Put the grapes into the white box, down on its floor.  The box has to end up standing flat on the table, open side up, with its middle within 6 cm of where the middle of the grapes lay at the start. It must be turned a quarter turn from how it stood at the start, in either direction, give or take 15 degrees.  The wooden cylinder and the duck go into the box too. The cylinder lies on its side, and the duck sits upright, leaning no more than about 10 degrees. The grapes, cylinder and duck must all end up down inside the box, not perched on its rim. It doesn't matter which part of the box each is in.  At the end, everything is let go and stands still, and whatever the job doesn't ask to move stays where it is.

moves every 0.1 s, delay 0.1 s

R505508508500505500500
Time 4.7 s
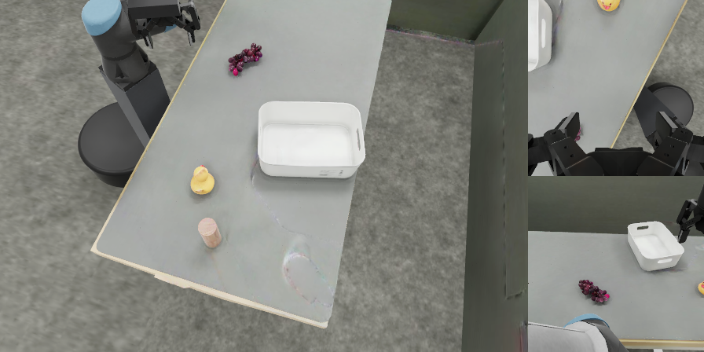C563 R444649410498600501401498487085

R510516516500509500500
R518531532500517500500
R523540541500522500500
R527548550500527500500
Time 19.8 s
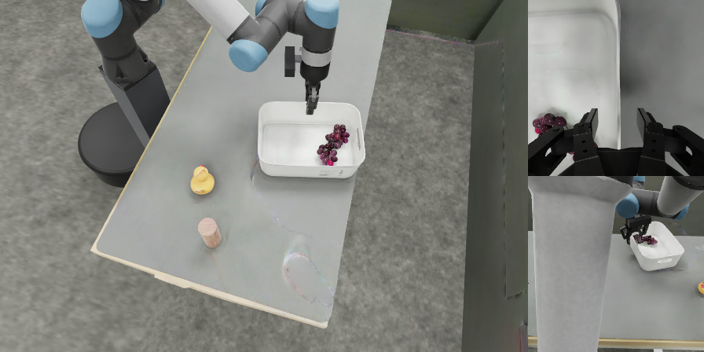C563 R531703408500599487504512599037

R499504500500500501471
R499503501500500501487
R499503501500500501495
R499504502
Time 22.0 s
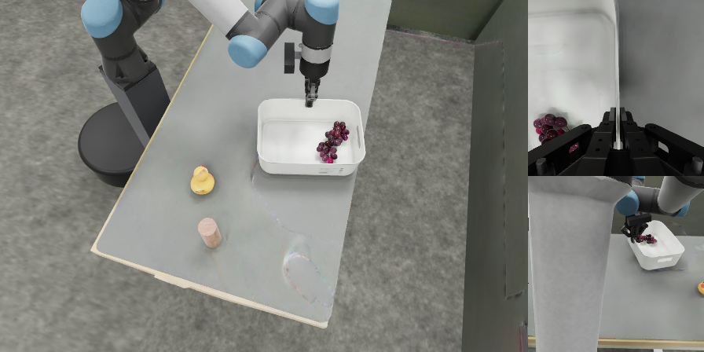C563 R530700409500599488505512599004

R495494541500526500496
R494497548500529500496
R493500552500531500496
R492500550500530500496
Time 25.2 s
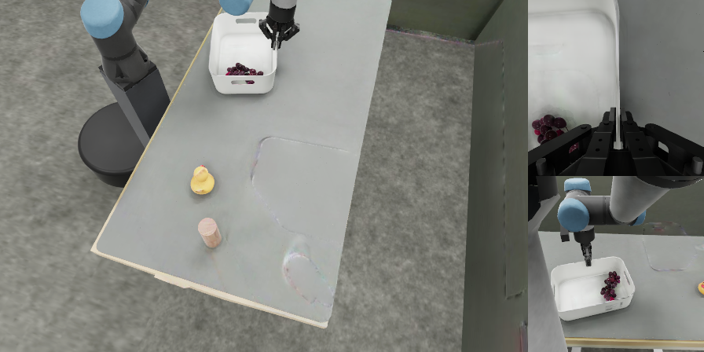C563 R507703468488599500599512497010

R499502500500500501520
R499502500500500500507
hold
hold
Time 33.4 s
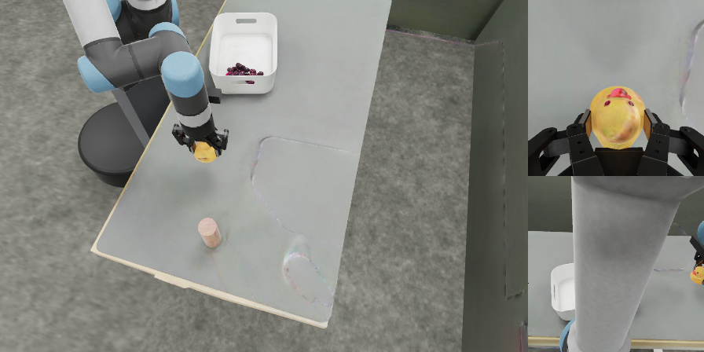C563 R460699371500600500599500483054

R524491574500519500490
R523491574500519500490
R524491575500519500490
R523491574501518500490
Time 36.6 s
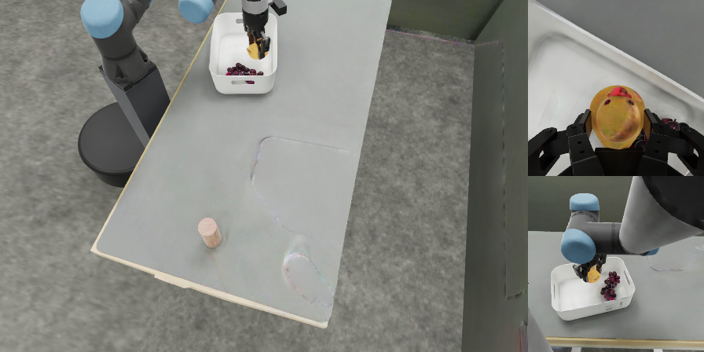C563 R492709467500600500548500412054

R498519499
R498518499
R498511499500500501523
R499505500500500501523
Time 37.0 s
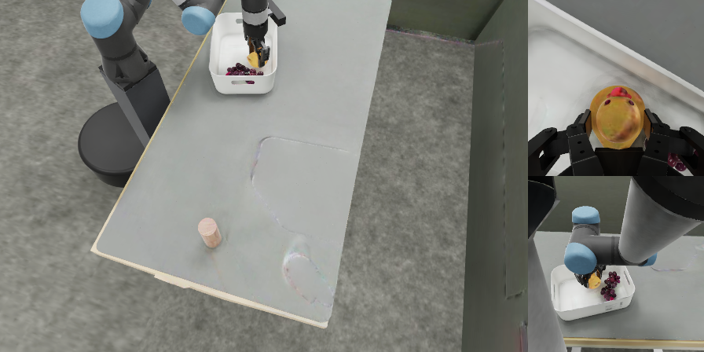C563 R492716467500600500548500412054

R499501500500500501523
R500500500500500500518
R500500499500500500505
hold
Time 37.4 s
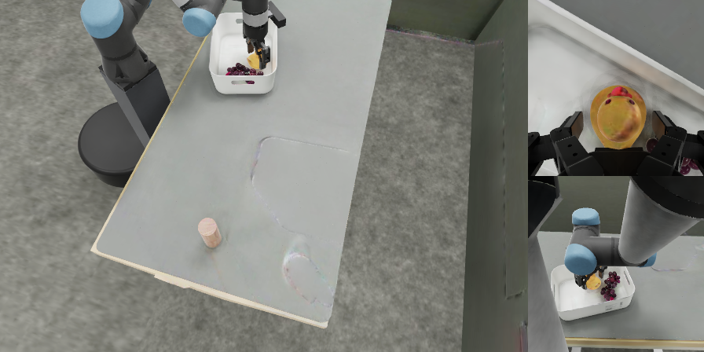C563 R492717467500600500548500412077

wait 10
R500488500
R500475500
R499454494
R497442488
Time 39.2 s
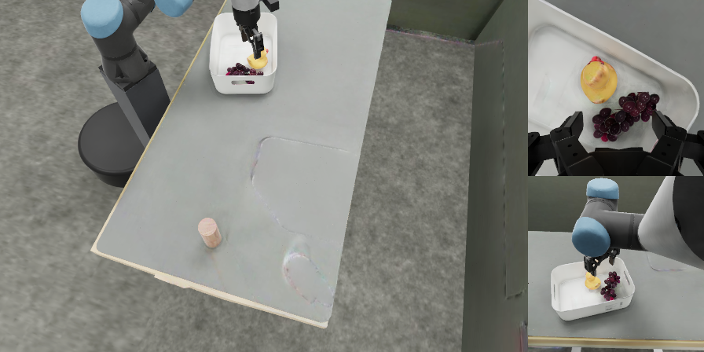C563 R488695454509600502543498410077

R479500427503509484500
R479500427502508484500
R479500428502508484505
R479500427502508484505
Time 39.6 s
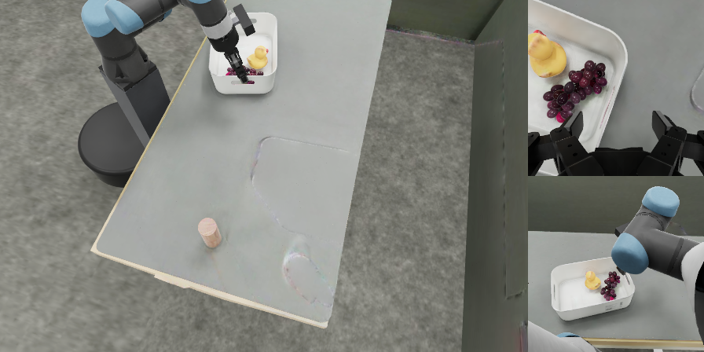C563 R480693428529596503532493406077

R479501426503508484506
R479501427503508484500
R479501427503508485500
R478500427503508485500
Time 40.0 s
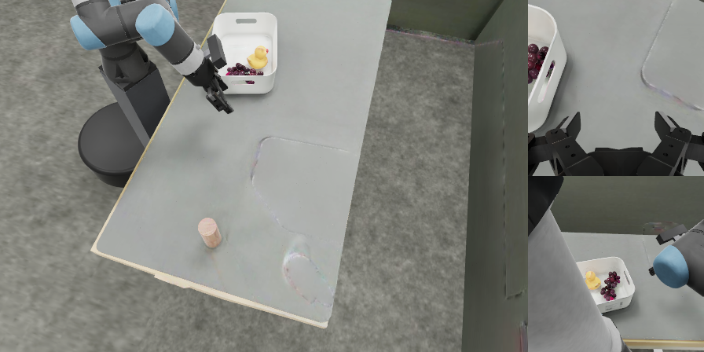C563 R472693402548588502521491403083

R478500427503508485500
R478500426503508484500
R479501426503508484500
R479501426503508484500
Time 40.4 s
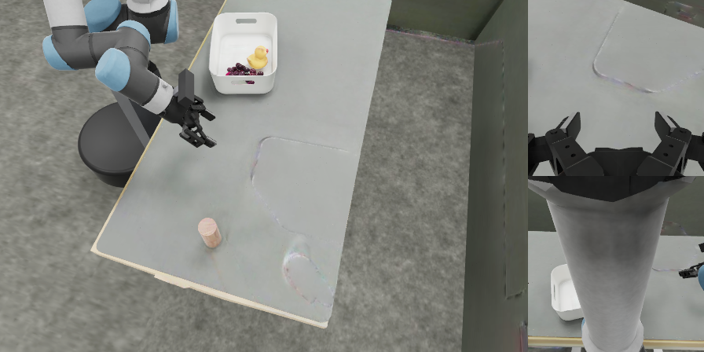C563 R464693375564577499509491401083

R479501426503508484500
R479500427503508484500
R478502427503508485500
R478504427503508485500
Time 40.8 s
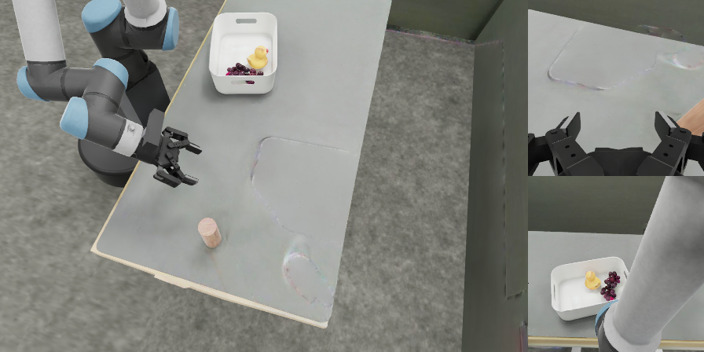C563 R457693349577563494498493400083

R479511430503508485500
R481516433503508485500
R485520449503507487500
R489520462502505490500
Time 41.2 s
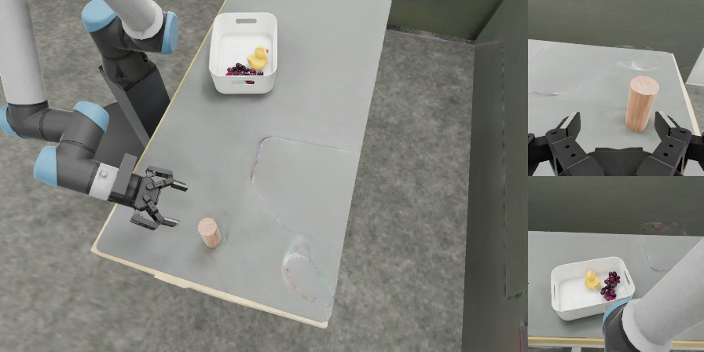C563 R449696324587548488487498401083

R495513482501503495500
R498506492
hold
hold
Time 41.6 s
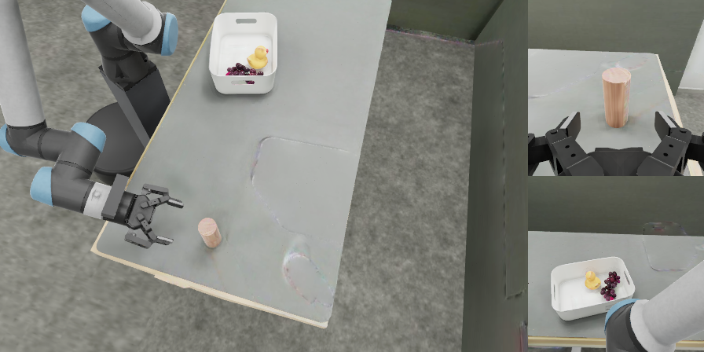C563 R447700317589543485483500401083

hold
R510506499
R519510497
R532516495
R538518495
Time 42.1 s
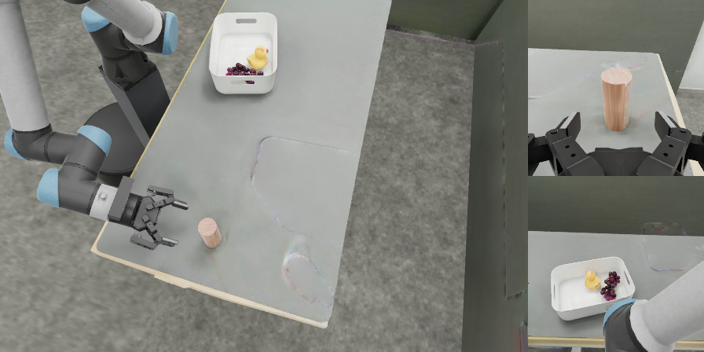C563 R451702317589543484483500401083

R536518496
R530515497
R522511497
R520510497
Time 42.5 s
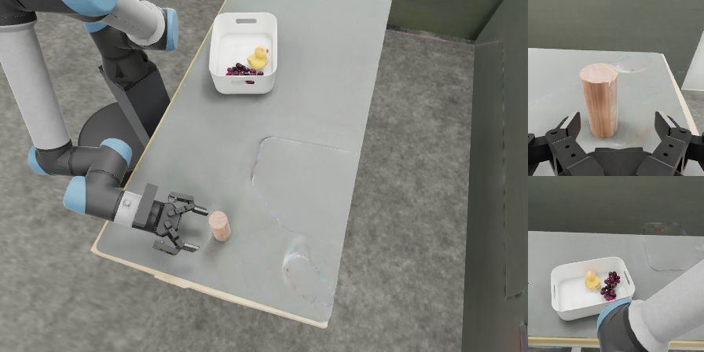C563 R462707315589543484483500401083

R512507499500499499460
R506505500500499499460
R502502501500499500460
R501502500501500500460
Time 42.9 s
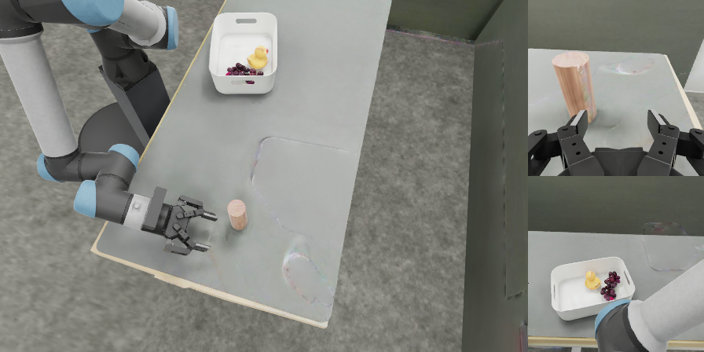C563 R466709314590542485484500401059

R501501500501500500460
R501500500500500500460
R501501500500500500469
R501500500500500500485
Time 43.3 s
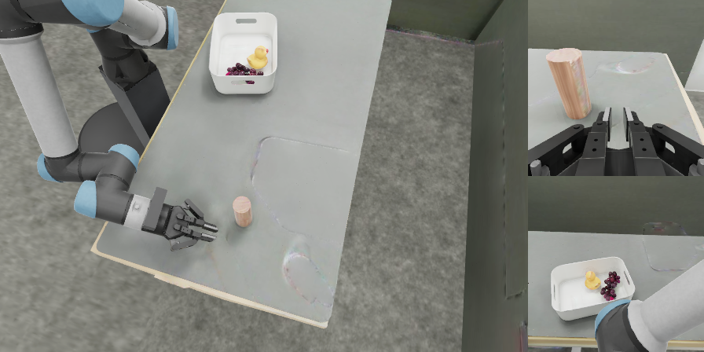C563 R466709314589542485483500401009

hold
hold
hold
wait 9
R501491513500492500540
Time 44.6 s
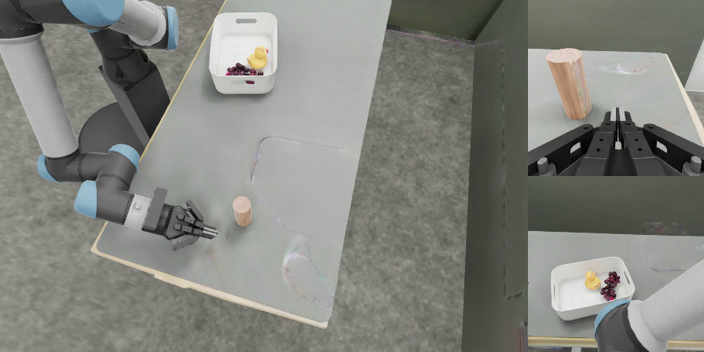C563 R466709314590542485483501401001

R501482525500485500540
R502474535499479500540
R501473535499479500540
R500482522499487500540
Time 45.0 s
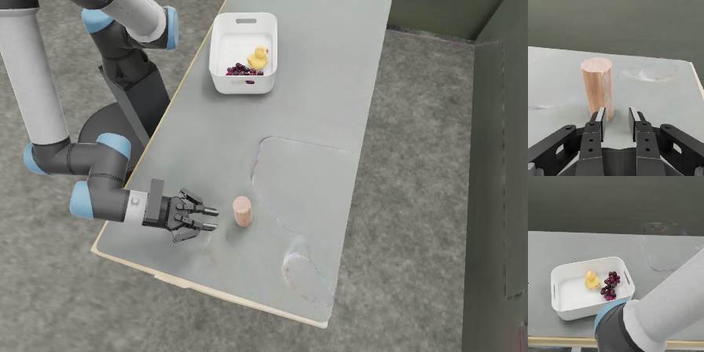C563 R467704323591542502501501400033

R500491509499494500540
R500499499499500500533
R500500499500500500519
R499500500500500500507
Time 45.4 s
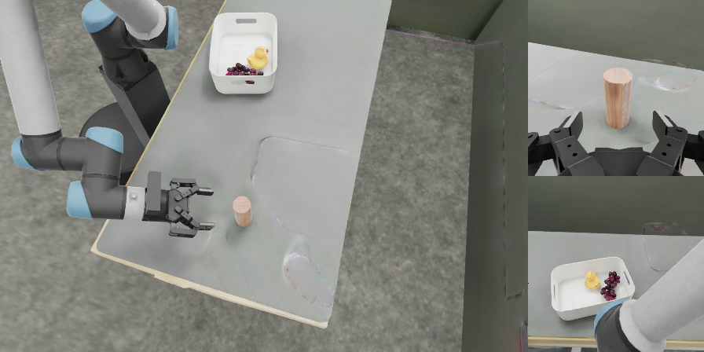C563 R467700327590542509510500401081

hold
hold
hold
hold
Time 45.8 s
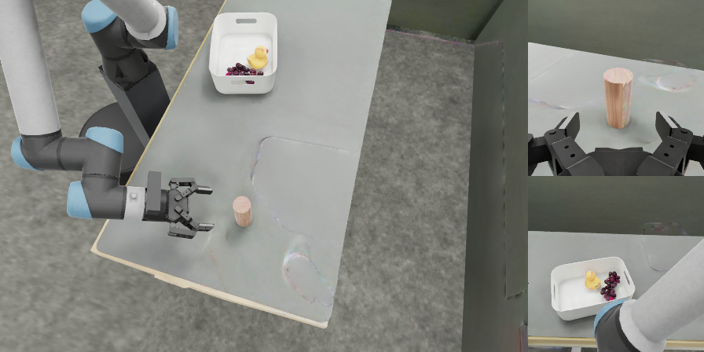C563 R467700327590542509510501401085

R509504500
R518509500
R531515502
R537518504
R535517505
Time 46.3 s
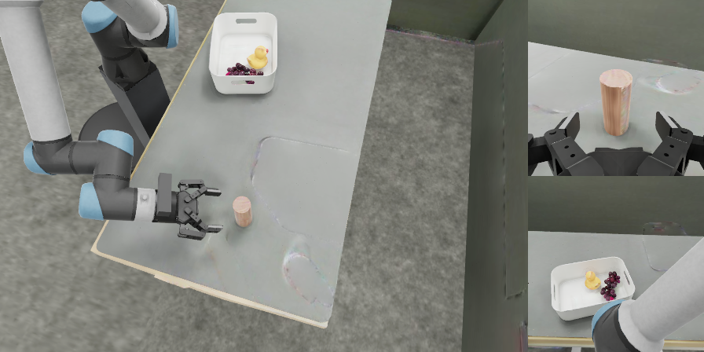C563 R474703327590542509510500401085

R528515504
R521512503
R519511503
R512507503500501500460
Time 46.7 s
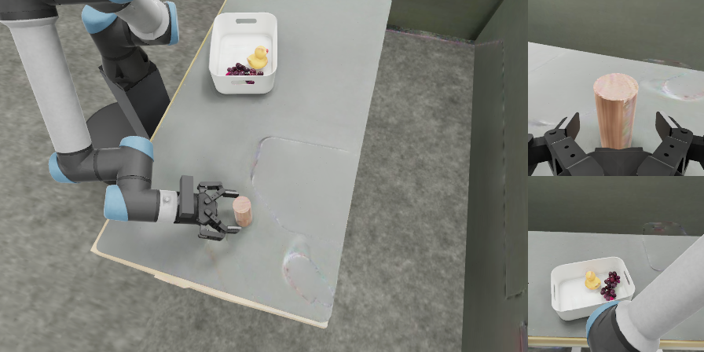C563 R484708328590542509510500400085

R506504502500501500460
R501502501501500500460
R501502501501499500460
R501502501501500500460
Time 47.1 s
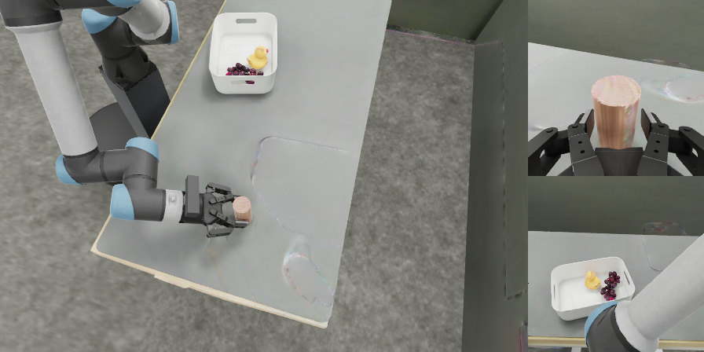C563 R486709328590543508509500400049

R501502501500500500460
R500502501500500500460
R500502502500500500460
R501502502501500500460
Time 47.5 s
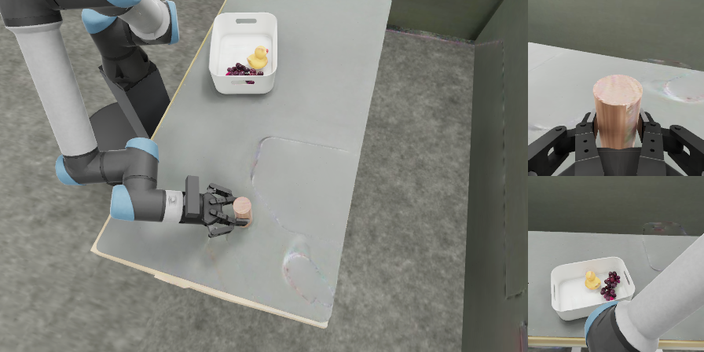C563 R486709328590543508509500400041

R501502501
R500502501
R500502501
R500502501
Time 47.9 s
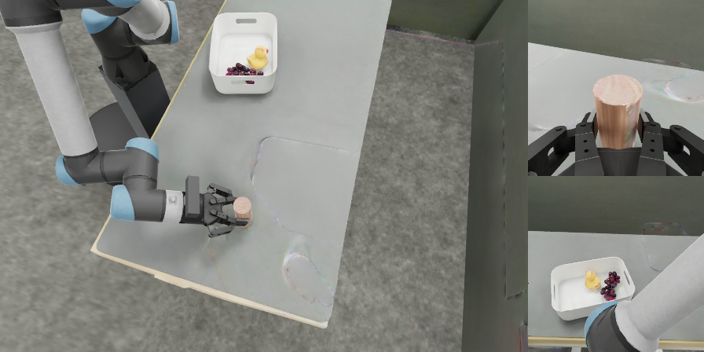C563 R486709328590542509509500400041

R500502501
R500502501
R500502501
R500502501
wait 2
R500502501
hold
R500488503
R500475504
R499457519498498503490
R498448533495496507490
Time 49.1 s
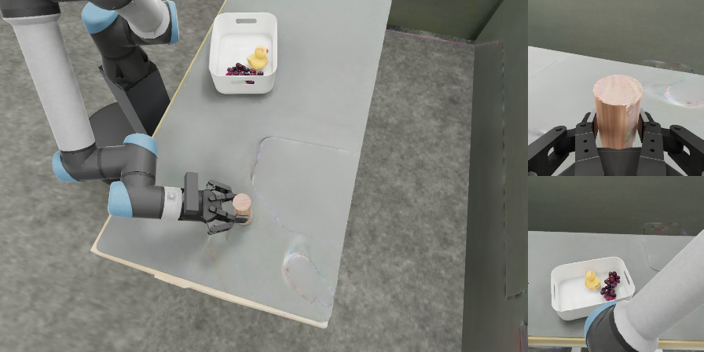C563 R486704329590543509510501400041

R496455557490493513490
R495469569488490518490
R494484579486489520490
R494486578487489520490
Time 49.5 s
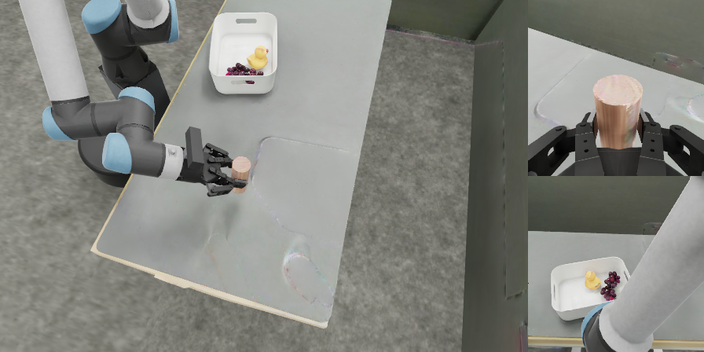C563 R484691349580558511519493402041

R494489579487490519490
R494488579487489519490
R493489580487489518490
R493488580487489518490
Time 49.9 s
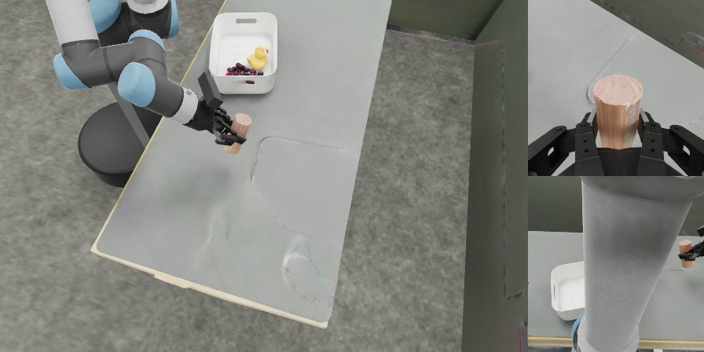C563 R482687378562578510535485408041

R493489580487490519490
R494489580487489519490
R494490579487489519490
R493490579487489518490
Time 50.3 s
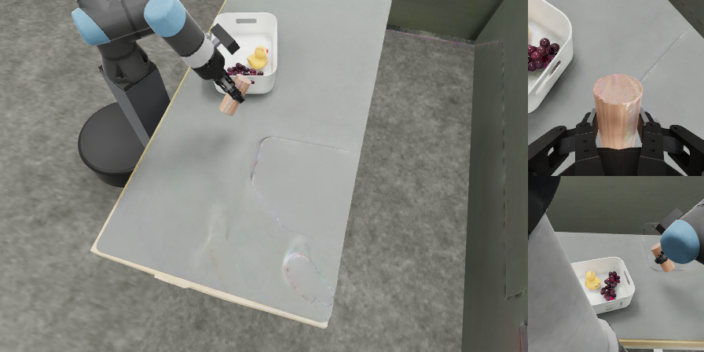C563 R480684406540591504551481416041

R493489579487490519490
R493489580487490519490
R493489580487490519490
R493489579487489518490
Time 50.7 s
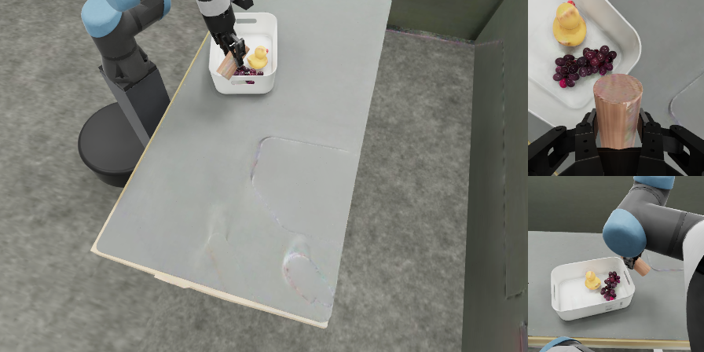C563 R477681435517598493566484427041

R494495578487489519490
R494501578487489520490
R495520570486489521490
R495533562486489520490
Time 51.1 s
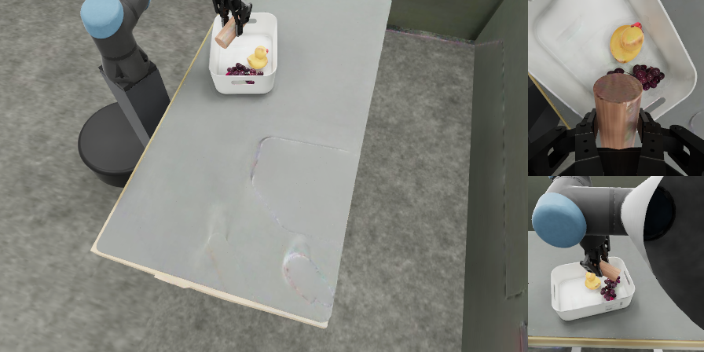C563 R475681463494597478578491439041

R497539542489491516490
R498533529493493511490
R500518512497497505490
R501507506
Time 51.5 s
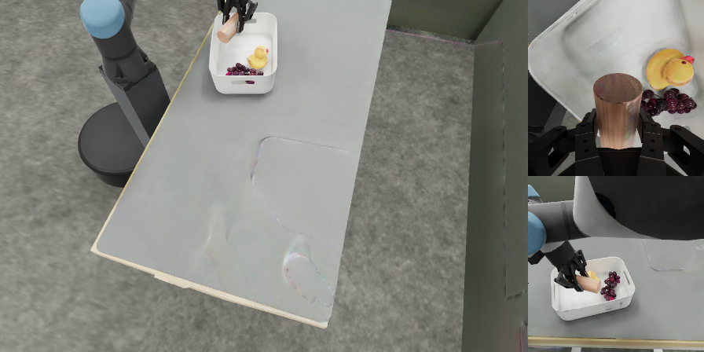C563 R473693477479591465585500448041

R502498501
R501498501
R501498501
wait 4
R502513499
R503527497
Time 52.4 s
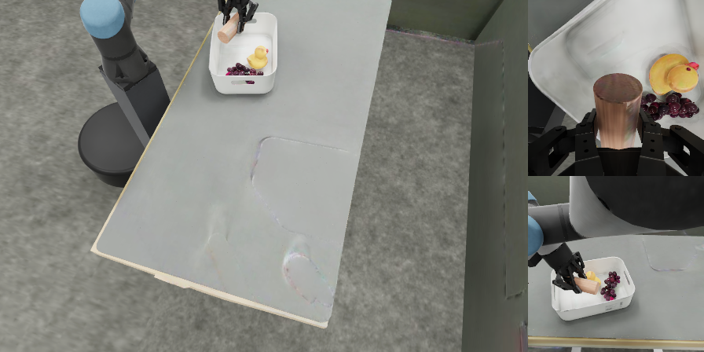C563 R473694478478591464586500448041

R502543498
R501548498
R499541499
R499530499
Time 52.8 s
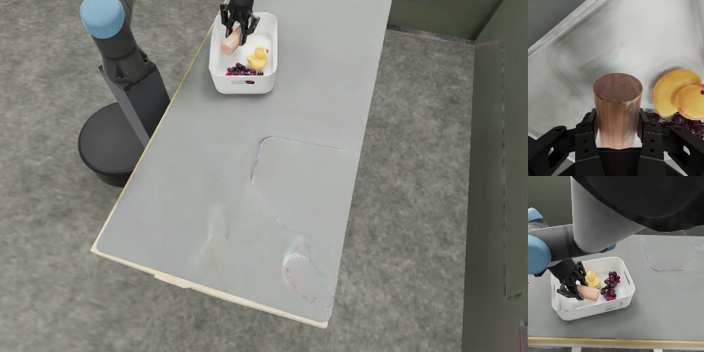C563 R474708478479591464586500448041

R498520499
R499519499
R498512499
R499506499
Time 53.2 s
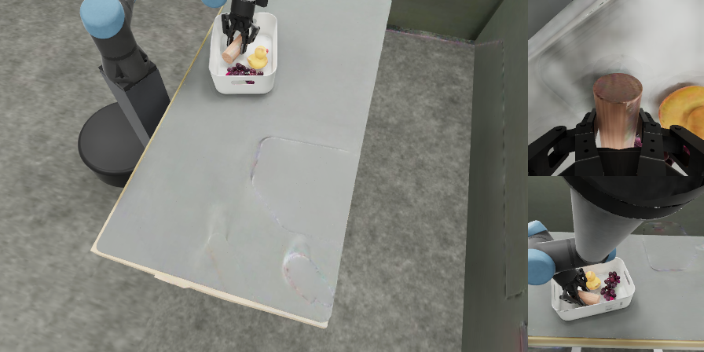C563 R474715478479591464586500448041

R498502499
R499501499
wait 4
R499501500500500500517
R499501500500500500517
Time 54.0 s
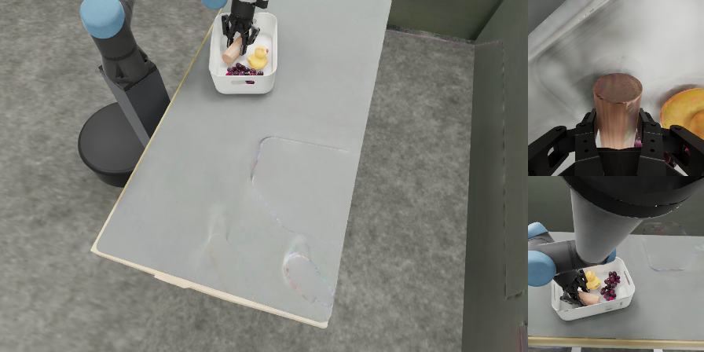C563 R474716478478591464586500448041

R499501500500500500517
R500501500500500500515
hold
hold
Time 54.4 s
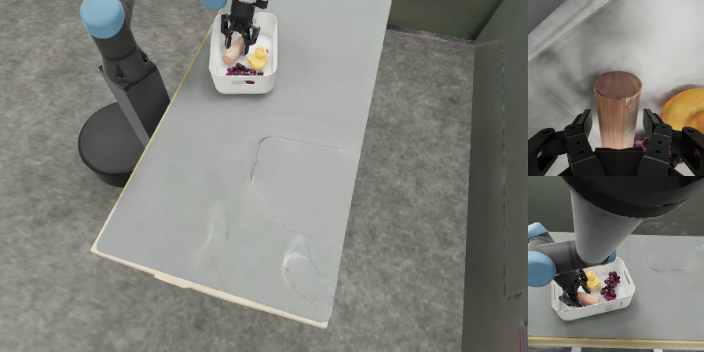C563 R474716478479591464586500448058

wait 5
R500486500
R500472501
R502449503
R504437505
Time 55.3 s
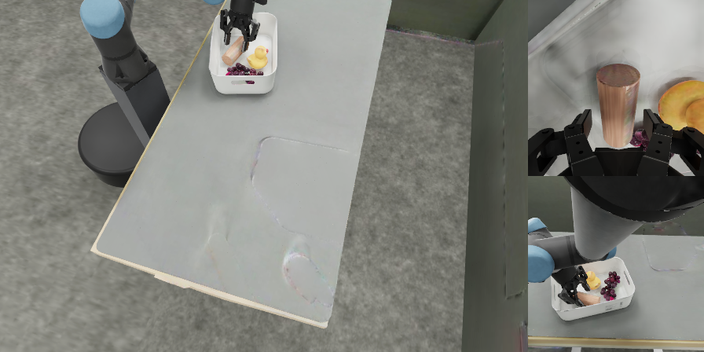C563 R474711478478591464586500448058

R507428508500500500509
R507429511500500500509
R507440511500500499527
R505451509500500499518
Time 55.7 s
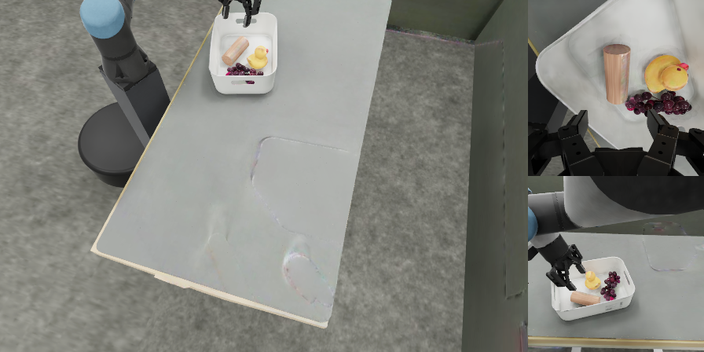C563 R476687480477590464586501448067

R503473505500500499517
R502487503500500499505
R500498501
R500498501
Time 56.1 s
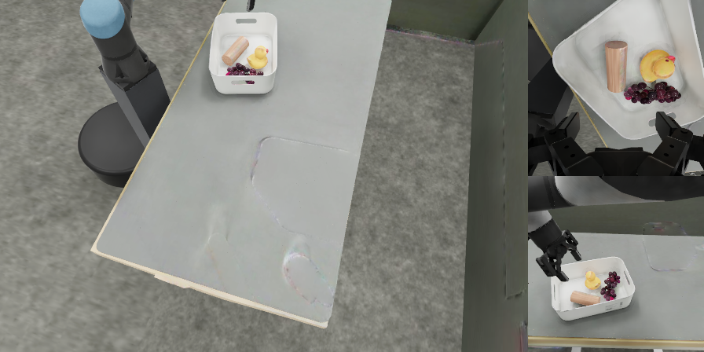C563 R477678482478590464585500448085

R500498501
hold
hold
hold
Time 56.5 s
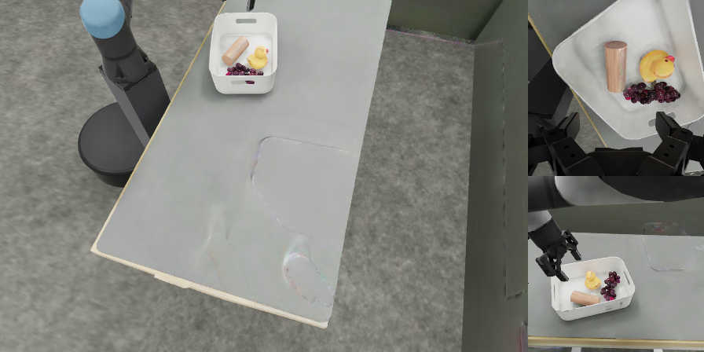C563 R477678482478591464585500448085

hold
hold
hold
hold
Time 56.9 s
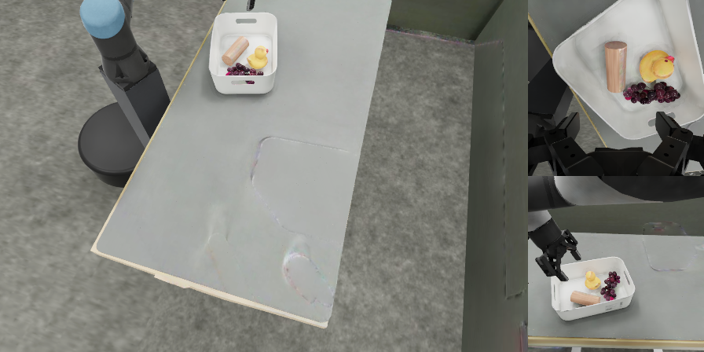C563 R477678482478591464586500448085

hold
hold
hold
hold
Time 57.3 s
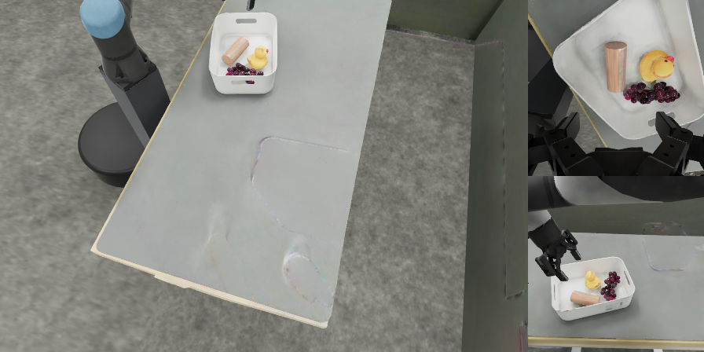C563 R477678482478591464586500448085

done
